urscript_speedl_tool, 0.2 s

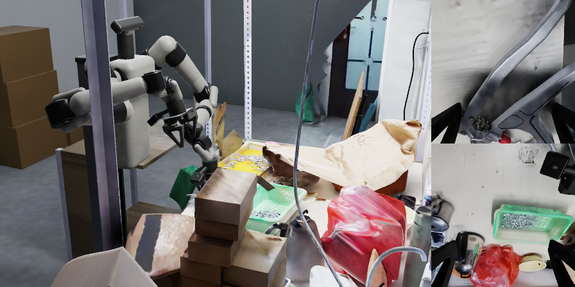R -95 542 1520, 29 95 -12, 35 1 94, 90. L -15 813 1688, 5 100 -3, -86 6 50, 89. Camera 828, 0 34 94, 100 0 0

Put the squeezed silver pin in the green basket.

speedl(in_tool([0.000, 0.000, 0.000, 0.00, 0.00, 0.00]), a=5) # right
rq_move(2) # right
speedl(in_tool([-0.001, -0.010, -0.099, -0.02, 0.00, 0.03]), a=5) # left
rq_move(0) # left
